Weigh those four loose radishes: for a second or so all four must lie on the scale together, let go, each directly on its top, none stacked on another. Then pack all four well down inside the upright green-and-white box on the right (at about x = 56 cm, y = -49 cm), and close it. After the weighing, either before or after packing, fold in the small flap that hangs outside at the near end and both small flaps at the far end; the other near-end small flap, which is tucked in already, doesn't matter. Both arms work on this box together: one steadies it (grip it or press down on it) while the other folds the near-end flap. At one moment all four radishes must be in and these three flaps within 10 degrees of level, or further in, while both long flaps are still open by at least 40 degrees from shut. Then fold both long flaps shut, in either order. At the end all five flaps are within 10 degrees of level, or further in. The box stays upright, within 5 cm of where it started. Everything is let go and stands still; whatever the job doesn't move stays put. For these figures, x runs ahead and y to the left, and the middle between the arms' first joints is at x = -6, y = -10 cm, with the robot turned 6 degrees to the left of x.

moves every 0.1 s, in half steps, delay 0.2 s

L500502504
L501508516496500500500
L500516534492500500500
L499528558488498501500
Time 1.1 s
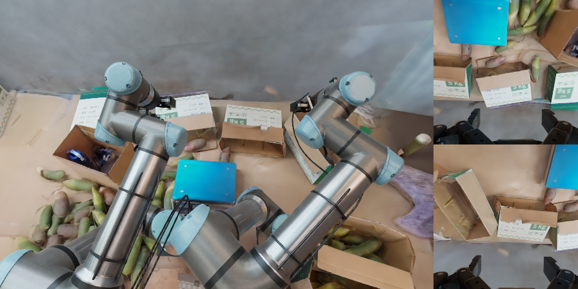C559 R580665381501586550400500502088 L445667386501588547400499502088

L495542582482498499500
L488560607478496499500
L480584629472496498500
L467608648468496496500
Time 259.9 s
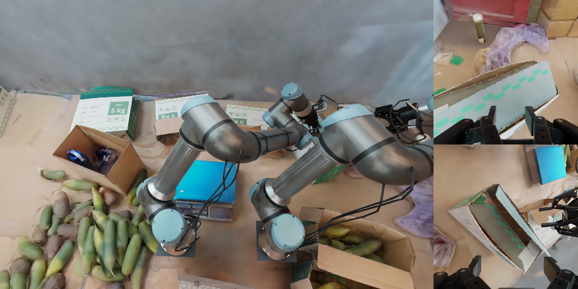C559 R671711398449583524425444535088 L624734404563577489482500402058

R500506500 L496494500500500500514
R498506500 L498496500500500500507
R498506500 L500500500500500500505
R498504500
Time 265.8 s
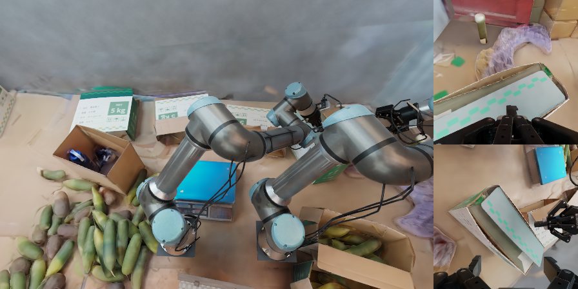C559 R671712398449583524425444535088 L630737408563577489482500402001

L504504504
L506504504
L506504504
L506504504
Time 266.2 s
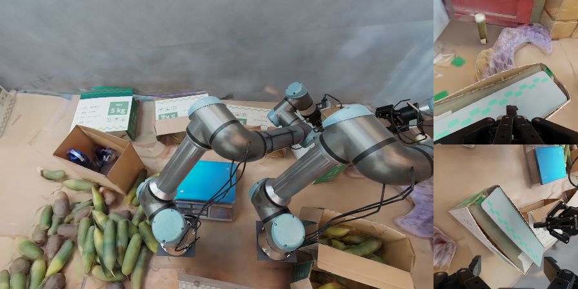C559 R671712398449583524425444535088 L630737408563577489482500402001

L506504502
L506506502
L506506502
L506506502
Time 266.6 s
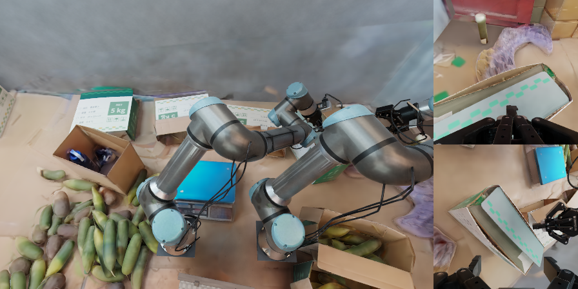C559 R671712398449583524425444535088 L631738408563577489482500402001

L506504504
L506504504
L504504504
L504504504
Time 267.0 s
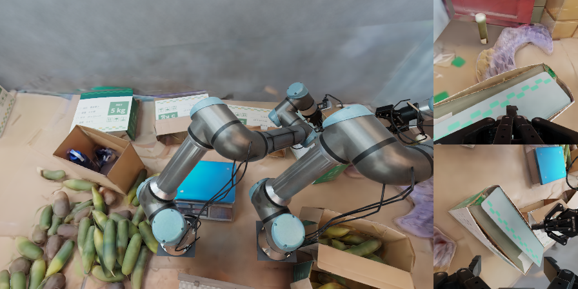C559 R671712398449583524425444535088 L632738409563577489482500402001

L504504504
L506504504
L506504504
L504504502
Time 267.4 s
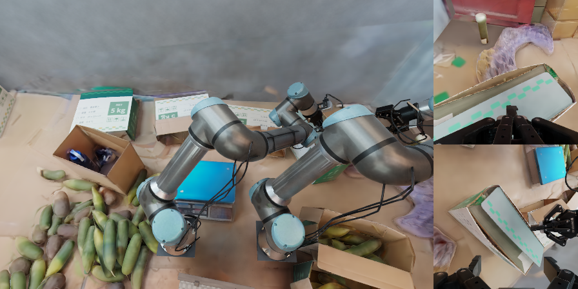C559 R671712398449583524425444535088 L633739409563577489482500402001

L504504502
L504504502
L506506502
L506506502
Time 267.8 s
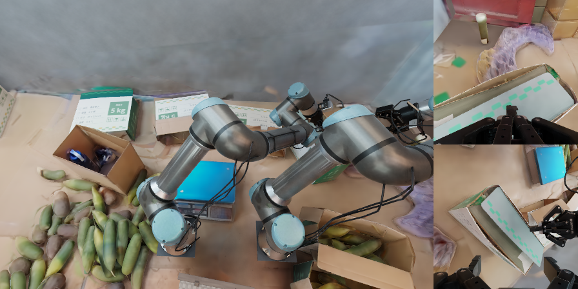C559 R671712398449583524425444535088 L633739410563577489482500402001

L506506502
L506506504
L506504504
L504504504
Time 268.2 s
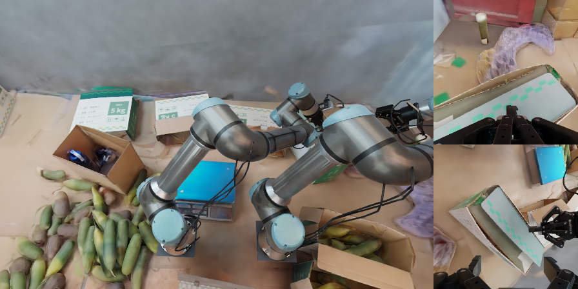C559 R671712398449583524425444535088 L634740410563577489482500402001

L504504504
L504506502
L506506502
L506506502
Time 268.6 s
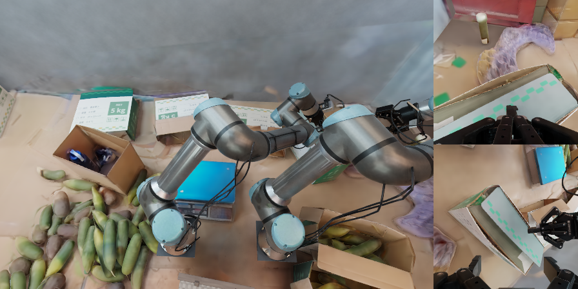C559 R671712398449583524425444535088 L635740410563577489482500402001

L506506504
L506504504
L506504504
L504504504
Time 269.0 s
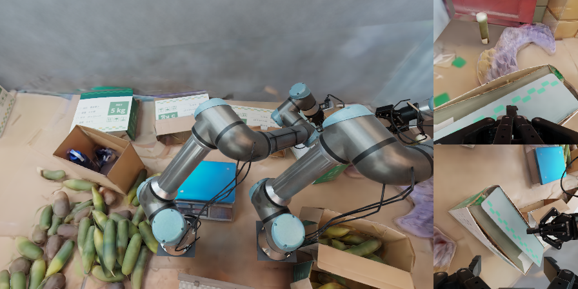C559 R671712398449583524425444535088 L636741411563577489482500402001

L504504502
L504506502
L506506502
L506506502
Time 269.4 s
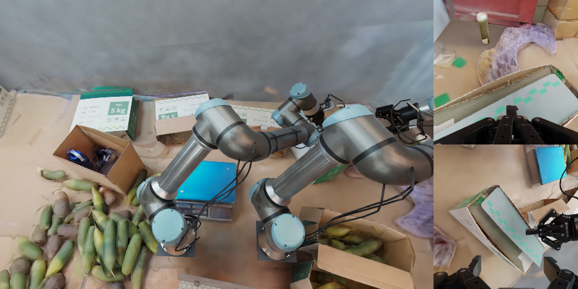C559 R671712398449583524425444535088 L636741411563577489482500402001

L506506504
L506506504
L506504504
L506504504
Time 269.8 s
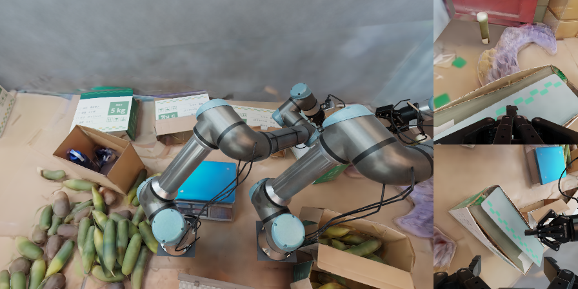C559 R671712398449583524425444535088 L637742412563577489482500402001

L506504502
L504506502
L504506502
L504504502
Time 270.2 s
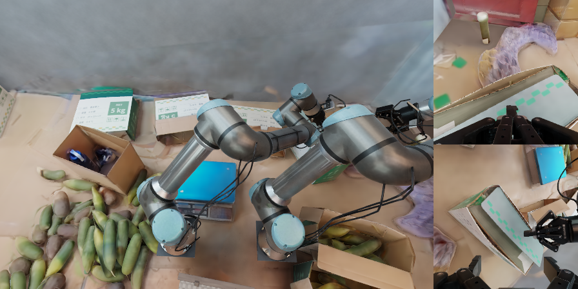C559 R671712398449583524425444535088 L638742412563577489482500402001

L504504502
L504506502
L504506502
L504508502
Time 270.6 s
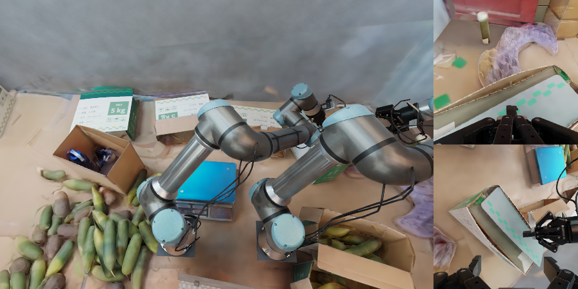C559 R671712398449583524425444535088 L638743412563577489482500402001

L504508502
L504508502
L504506502
L504506502
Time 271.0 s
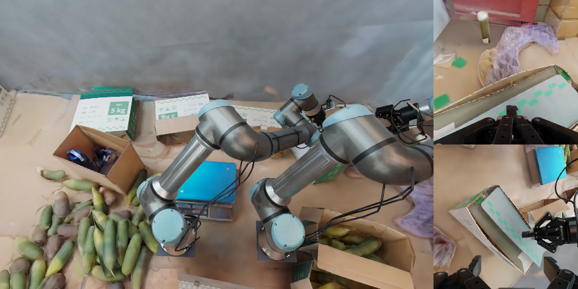C559 R671712398449583524425444535088 L639744413563577489482500402001

L504506502
L504506502
L504506502
L504506502
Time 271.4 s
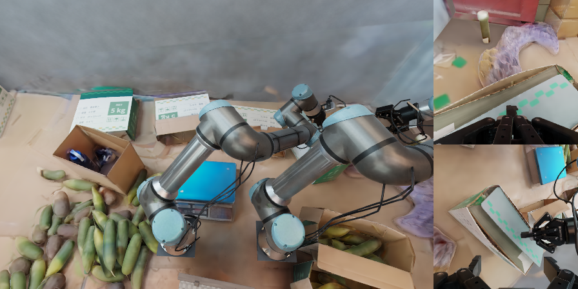C559 R671712398449583524425444535088 L639745413563577489482500402001

L504506502
L504508502
L504508502
L504508502
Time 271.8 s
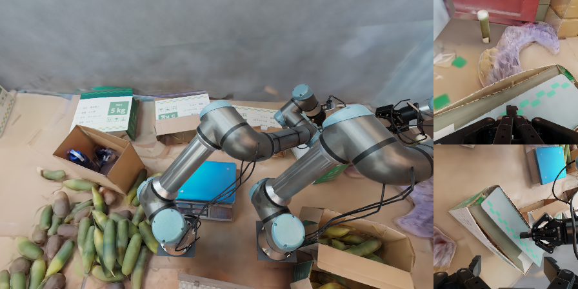C559 R671712398449583524425444535088 L640745413563577489482500402001

L504506502
L504506502
L504506502
L504506502
